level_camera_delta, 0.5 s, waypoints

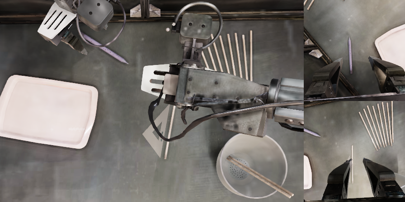R 64 588 207, 6 94 34, 99 -1 -15, 24. L -126 608 327, 31 93 -19, -56 1 -83, 65. Camera 703, 0 96 29, 100 0 0

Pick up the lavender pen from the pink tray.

R490550507501502500499 L490560504498501502500
